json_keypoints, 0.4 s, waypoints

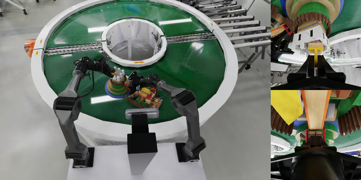R 436 22 71, 37 59 -71, -85 53 0, 0. L 479 134 195, 41 -58 -71, 83 56 2, 5. Camera -181 28 920, 57 -4 -82, -5 -100 1
{"right": {"points": [391.9, -49.0, 157.2, 445.0, 16.8, 71.4, 428.0, 27.4, 71.4]}, "left": {"points": [430.1, 203.8, 280.0, 489.5, 141.4, 195.5, 468.6, 127.2, 195.1]}}

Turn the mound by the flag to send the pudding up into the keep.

{"right": {"points": [391.2, -49.7, 156.6, 444.4, 16.7, 71.4, 427.4, 27.3, 71.4]}, "left": {"points": [435.7, 199.2, 280.2, 493.1, 135.7, 195.4, 476.7, 124.3, 195.2]}}
